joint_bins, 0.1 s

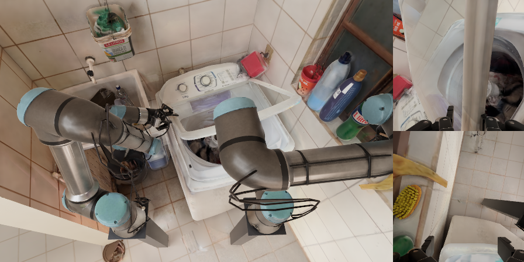R joints 3 -113 109 -86 -90 -117, 152 -616 228, 0 0 -100, -51 86 0, 88. L joints 69 -70 139 -201 -125 -83, 468 99 16, 31 -73 -61, -61 34 -72, 36. Camera -189 -21 962, 52 1 -85, -2 -100 -2

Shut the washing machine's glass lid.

128 128 128 128 128 128 255 127 132 130 121 129 130 104
